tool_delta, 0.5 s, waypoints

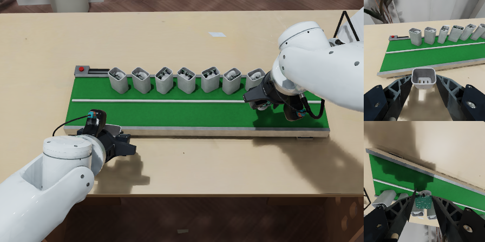R 175 771 574, -11 94 33, -95 0 -32, 34. L -172 794 507, 13 69 71, 98 0 -18, 42. Camera 869, -2 82 57, 100 2 0

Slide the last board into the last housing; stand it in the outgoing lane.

R498506497496501507466 L504500498497500503458
